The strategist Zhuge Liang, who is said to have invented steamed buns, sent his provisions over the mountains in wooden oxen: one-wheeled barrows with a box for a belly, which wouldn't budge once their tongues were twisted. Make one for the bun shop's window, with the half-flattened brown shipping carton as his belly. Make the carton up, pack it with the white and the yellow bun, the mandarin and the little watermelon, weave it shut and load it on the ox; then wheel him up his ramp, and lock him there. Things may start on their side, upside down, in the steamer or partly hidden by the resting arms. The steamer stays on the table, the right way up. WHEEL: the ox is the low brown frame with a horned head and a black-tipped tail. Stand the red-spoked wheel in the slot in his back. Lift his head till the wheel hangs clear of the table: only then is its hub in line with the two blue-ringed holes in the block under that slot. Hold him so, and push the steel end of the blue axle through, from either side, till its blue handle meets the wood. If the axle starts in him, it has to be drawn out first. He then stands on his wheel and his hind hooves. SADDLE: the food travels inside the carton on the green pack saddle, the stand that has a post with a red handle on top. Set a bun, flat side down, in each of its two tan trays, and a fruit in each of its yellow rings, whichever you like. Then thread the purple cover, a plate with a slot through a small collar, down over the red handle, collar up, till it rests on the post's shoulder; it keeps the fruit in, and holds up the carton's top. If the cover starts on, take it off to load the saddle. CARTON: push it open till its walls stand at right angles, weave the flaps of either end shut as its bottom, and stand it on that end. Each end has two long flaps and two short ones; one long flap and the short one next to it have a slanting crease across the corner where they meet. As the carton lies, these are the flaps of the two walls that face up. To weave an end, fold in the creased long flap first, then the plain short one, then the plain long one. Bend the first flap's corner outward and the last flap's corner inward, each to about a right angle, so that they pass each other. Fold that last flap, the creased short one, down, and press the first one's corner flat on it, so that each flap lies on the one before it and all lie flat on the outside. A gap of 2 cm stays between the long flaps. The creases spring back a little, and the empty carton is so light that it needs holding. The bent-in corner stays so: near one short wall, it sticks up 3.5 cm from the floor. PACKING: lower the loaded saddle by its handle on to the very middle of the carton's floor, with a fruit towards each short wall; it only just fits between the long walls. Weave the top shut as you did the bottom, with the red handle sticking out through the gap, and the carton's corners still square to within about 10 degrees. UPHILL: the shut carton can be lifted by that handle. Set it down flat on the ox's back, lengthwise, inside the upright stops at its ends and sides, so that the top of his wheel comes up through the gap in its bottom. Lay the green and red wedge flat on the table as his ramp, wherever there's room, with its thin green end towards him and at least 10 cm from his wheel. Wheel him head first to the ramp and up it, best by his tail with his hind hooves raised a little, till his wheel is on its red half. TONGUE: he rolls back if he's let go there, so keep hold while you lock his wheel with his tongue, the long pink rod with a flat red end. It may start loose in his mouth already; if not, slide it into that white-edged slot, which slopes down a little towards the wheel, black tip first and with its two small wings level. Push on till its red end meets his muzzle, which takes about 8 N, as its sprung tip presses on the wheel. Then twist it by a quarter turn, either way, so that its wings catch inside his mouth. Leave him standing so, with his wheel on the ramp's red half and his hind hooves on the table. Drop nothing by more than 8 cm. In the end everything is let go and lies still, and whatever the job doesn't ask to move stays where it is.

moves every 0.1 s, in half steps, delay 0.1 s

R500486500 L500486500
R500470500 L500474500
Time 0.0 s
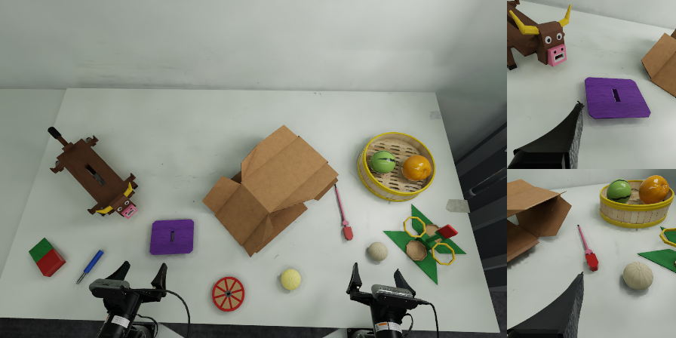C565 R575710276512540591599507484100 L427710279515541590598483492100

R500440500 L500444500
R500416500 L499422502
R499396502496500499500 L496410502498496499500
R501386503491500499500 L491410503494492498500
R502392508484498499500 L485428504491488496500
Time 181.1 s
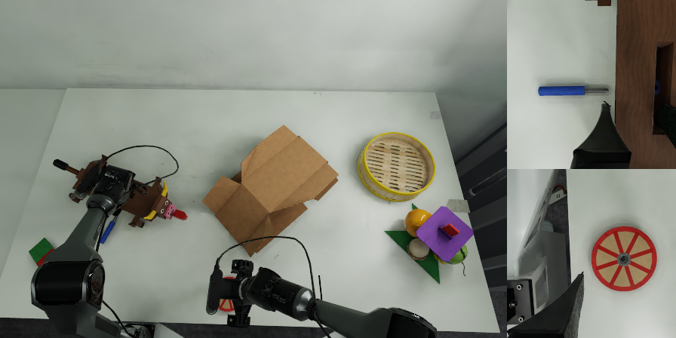C565 R483721261466594502507501600099 L397719325465593509538505593051

L498492503
L498492503
L496492502
L498492503
L498494503
L498494503
L498494503
L498494503
L498494503
L498494503
L499496502
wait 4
L494488501503500502500
L492482502506500502500
L491480503506498502500
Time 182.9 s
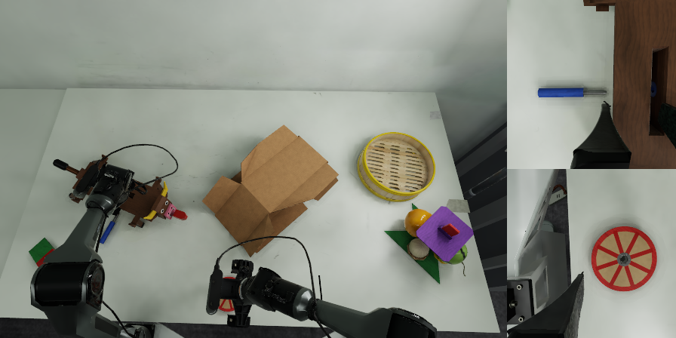C565 R483721261466594502507501600099 L397717326464593512537503593051

L493486503
L492488504503498502500
L492486502
L489484502503500502500
L489482502503498502500
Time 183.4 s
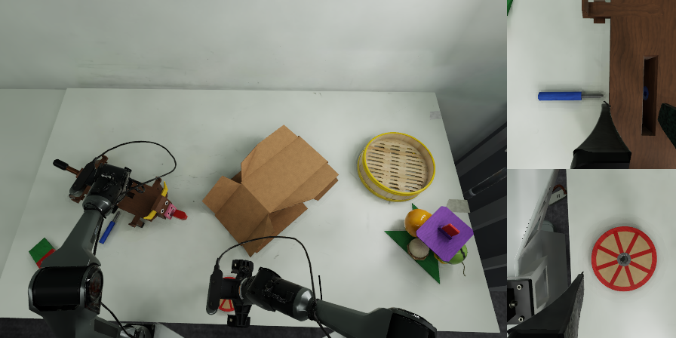C565 R483721261466594502507501600099 L396714327463592514537501593051

R500500500 L492488502
R500500500 L494494501
L497498498
L497498498
L497498498
L497498498
L497498498
L497500498
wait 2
R503508502
R507516505
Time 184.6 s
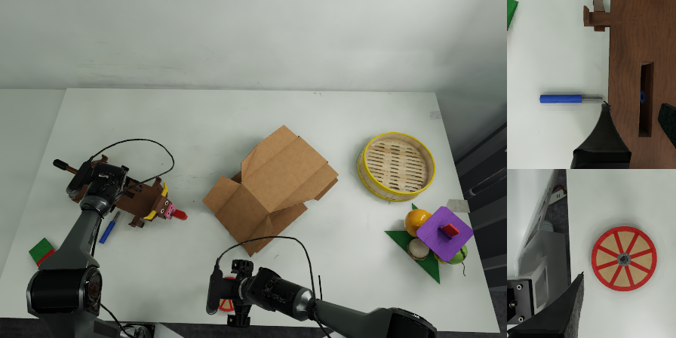C565 R483721261466594502507501600099 L395713327462591515536500593051

R499528504
R488534506
R480538508
R478540507
R478540504
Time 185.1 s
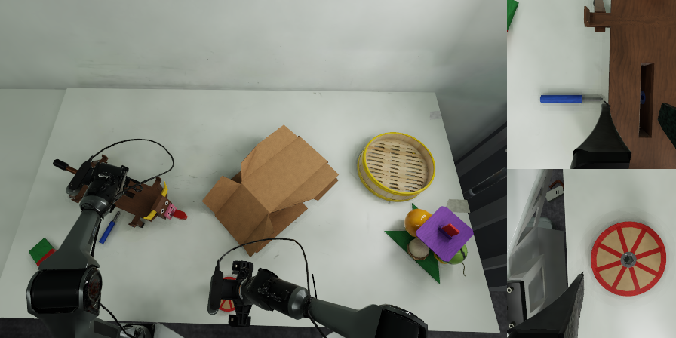C565 R483727262468595502506500600099 L395713327462591515536500593051

R479540502
R481534504
R482530502
R487518501
R490508500
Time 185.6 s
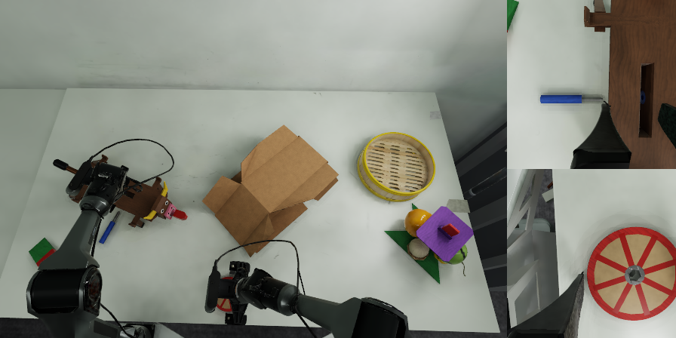C565 R481734262467595502507501600099 L395713327462591515536500593051

R493504500
R494502501
R494502501502500504460
R494502501502500504460
R494502501501500503460
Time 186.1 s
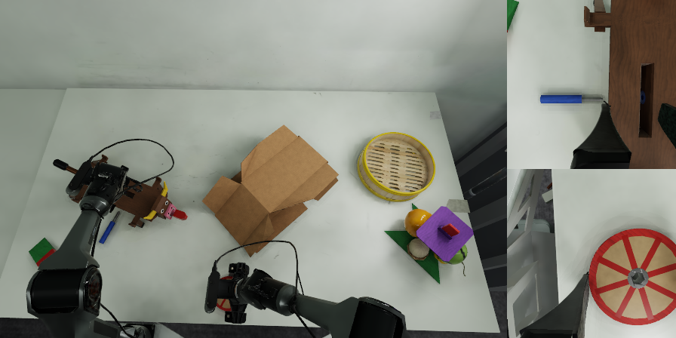C565 R480734262467594502507500600089 L395713327462591515536500593051

R494502501502500501460
R494502501502500501460
R494488501
R494476501
R496454499
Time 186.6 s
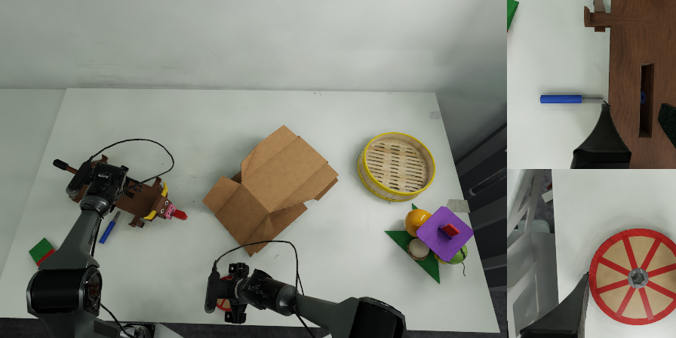C565 R481734262467595502507500600089 L395713327462591515536500593051

R494430501
R488426504503500507490
R487432505503502507490
R489454505503502507490
R489470505
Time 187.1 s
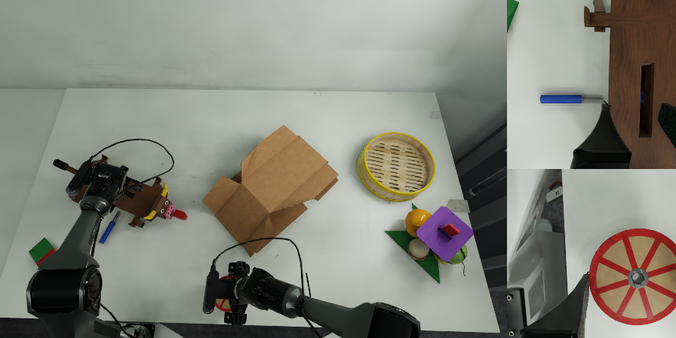C565 R481725262468595502507501600089 L395713327462591515536500593051

R489480505
R488482504
R488482504
R488482504
R488482504
R489482505
R489484505
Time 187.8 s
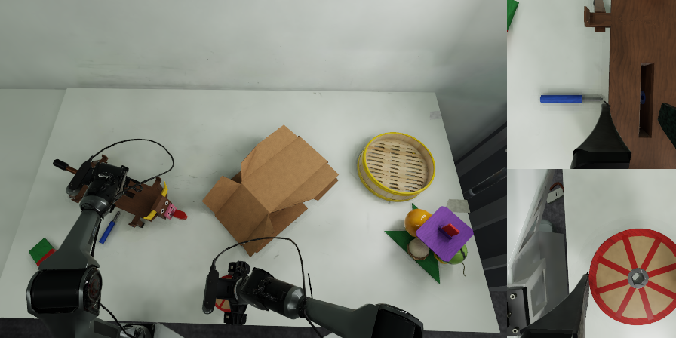C565 R481724262467594502507500600089 L395713327462591515536500593051

R493490503
R495492504
R496494502
R496494502
R496494502
R496494502
R496494502
R496494502
R496496502
R497496501
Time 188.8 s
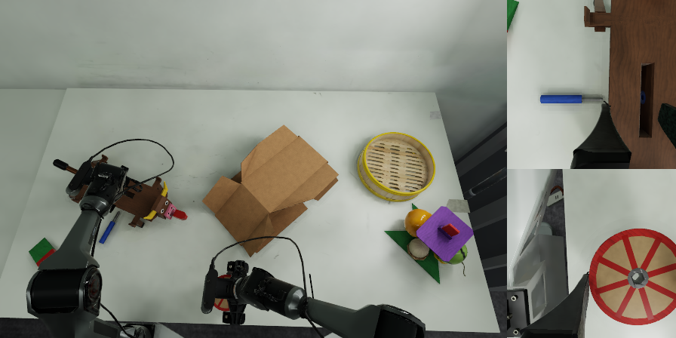C565 R480723262466594502507500600089 L395713327462591515536500593051

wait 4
R502496504497504501490
R504494508494508501490
R507488515491516503490
R510484521487524505490
R514476529482534509490
R517472531478540511490
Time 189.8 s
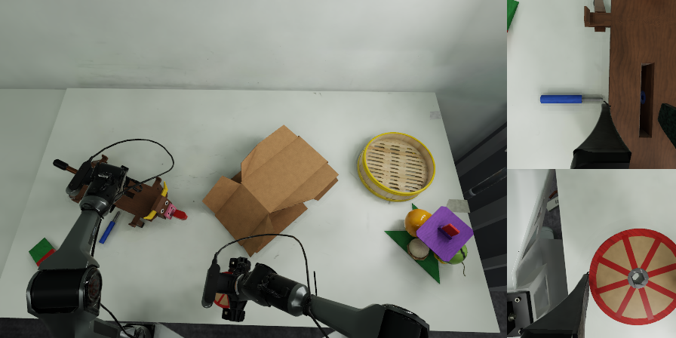C565 R481720265464593501517505598089 L395713327462591515536500593051

R518470534475544512490
R520470534472544512490
R520470534472544512490
R519470533474544513490
R518470534475544512490
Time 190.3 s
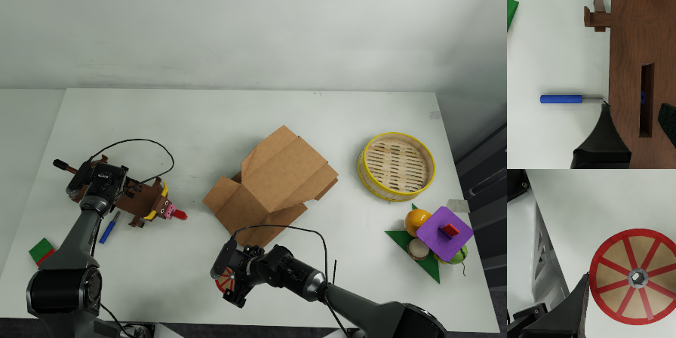C565 R485713272456590499544523587089 L395713327462591515536500593051

R518468534475544512490
R519468535474544513490 L509490497
R518468534474544513490 L519480494
R518468534474544513490 L542468485506508499500
R516468533475542512490 L564460481509514497500
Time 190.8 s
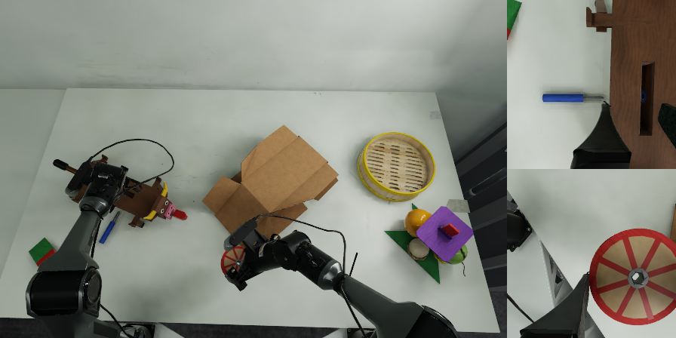C565 R489707279449586499565539566089 L396710326462591516537500593051

R512476525482532509490 L556470485508512496500
R510480521484526509490 L560474483509514494500
R511482520484526509490 L570474480510516492500
R511480522482528509490 L585470476513520492500
R507484517487522508490 L564478486510514492500
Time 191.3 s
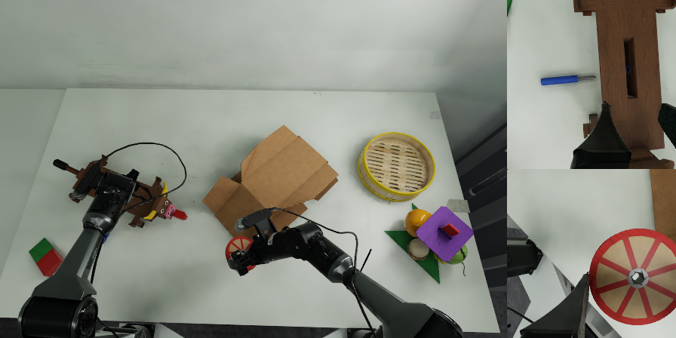C565 R491703284445583501574549546089 L409703322466590526548492587051

R506484516487520508490 L564478486510516492500
R507482517487522508490 L572476484511520491500
R511478522484526509490 L586470482515524489500
R507482517487522508490 L568478489512518489500
R507482517487522508490 L570478487514518490500
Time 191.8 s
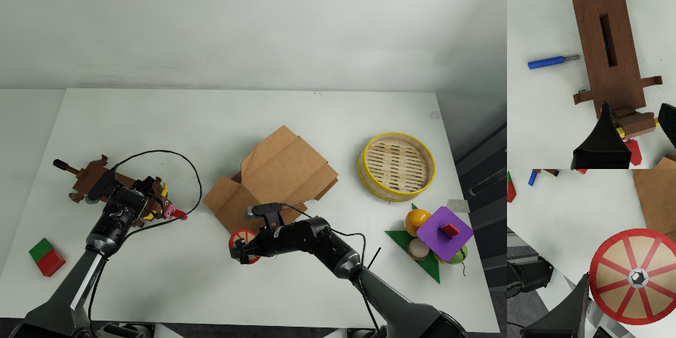C565 R493699287442581503578555531089 L421698318473589537559485579051

R509482518484524509490 L576474485514520490500
R510478524483528510490 L587468483517524490500
R507484517487520508490 L566474490513518492500
R507484517487520508490 L564474488513518492494
R509482518487522508490 L571472486515520493494
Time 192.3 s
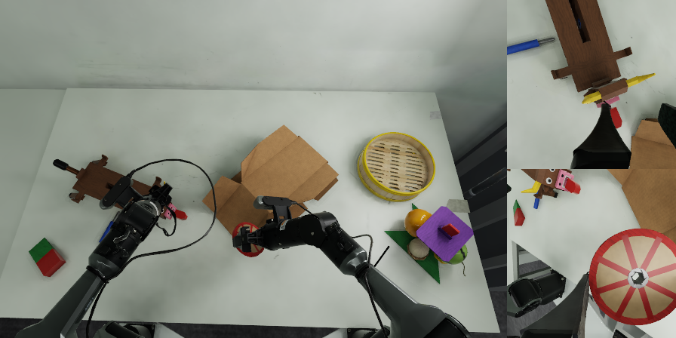C565 R495697291439579505579560515089 L434693314483587547567476570048

R511478522484528509490 L583466482517524493500
R507482517487522508490 L564474488515518493500
R509482518487522508490 L564472488513518492500
R510482521486522510490 L571470486515522493500
R510478524483526510490 L584464480516526491500
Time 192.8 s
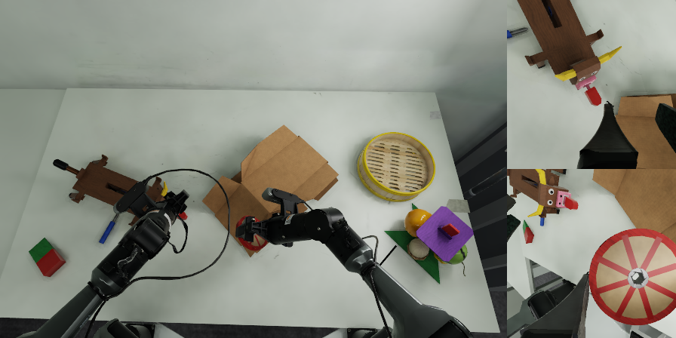C565 R497693295437577509577563497089 L447688310493583556575468557045

R507482517487520508490 L564470488513518492500
R507482517487522508490 L567466488516518491500
R509482518487524508490 L575460486517522490500
R511478522484528509490 L587452483520526489500
R509482518487520508490 L568460489515520489500
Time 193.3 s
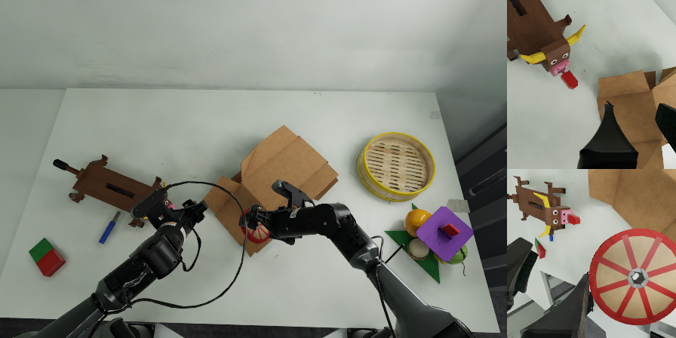C565 R499690298436576512573565480089 L460683306504578563582462543045

R509482518487520508490 L568460489515518489500
R511482520487522508490 L576456485517522490500
R513480524483528510490 L589452481518526488500
R509484518487522508490 L570462487514520490500
R509484518487522508490 L572464487514520490500
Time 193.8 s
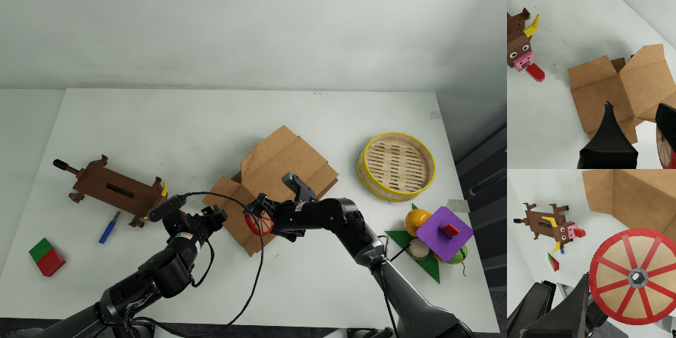C565 R501687302435574516566566463089 L473676303517571568585454527045

R510480521487522508490 L579464484514522490500
R513478524486526510490 L591462481517524490500
R509484518490520508490 L572470487513520492500
R512486518488520506490 L565472487510518492500
R511486520488520506490 L560474488509516494500
